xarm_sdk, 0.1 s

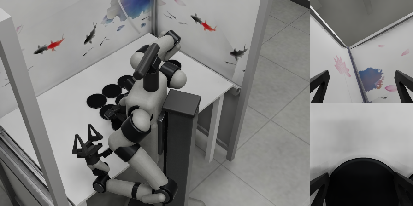R 276 -178 18, 17 34 -92, 89 -45 0, 89. L 255 164 359, 37 -35 86, -9 -94 -34, 89. Base. Camera -342 1023 1573, 23 -65 -72, -94 -33 0
right.set_servo_cartesian([275.6, -178.1, 17.9, -179.9, -22.6, 63.0])
right.set_gripper_position(844)
left.set_servo_cartesian([255.0, 163.8, 359.5, -21.4, -22.0, -177.1])
left.set_gripper_position(845)
base.move(0.0, 0.0, 0.0)

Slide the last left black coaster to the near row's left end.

right.set_servo_cartesian([276.4, -177.3, 18.3, -179.7, -21.8, 62.6])
right.set_gripper_position(842)
left.set_servo_cartesian([255.1, 164.0, 359.4, -21.4, -22.0, -177.0])
left.set_gripper_position(842)
base.move(0.2, 0.0, 0.0)
